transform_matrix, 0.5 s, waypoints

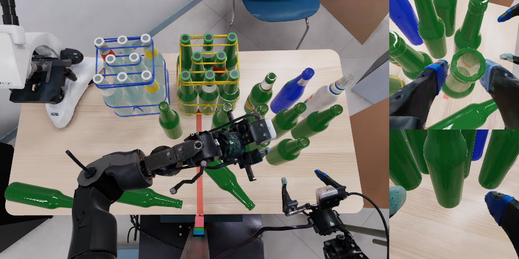R 195 -285 152, 88 23 -40, 25 -97 0, 92. L 273 -159 268, 18 -77 -61, -96 -26 4, 33. Camera 155 -4 873, 25 2 -97, -1 -100 -2
right matrix: 0.390 0.255 0.885 0.195 0.101 -0.967 0.234 -0.285 0.915 -0.001 -0.403 0.152; gripper: 0.092
left matrix: 0.190 -0.965 0.182 0.273 -0.578 -0.260 -0.773 -0.159 0.793 0.041 -0.607 0.268; gripper: 0.033

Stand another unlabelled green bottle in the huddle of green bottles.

right matrix: 0.391 0.254 0.885 0.195 0.101 -0.967 0.234 -0.285 0.915 -0.002 -0.403 0.152
left matrix: 0.202 -0.961 0.189 0.278 -0.589 -0.273 -0.761 -0.168 0.783 0.042 -0.621 0.244; gripper: 0.000
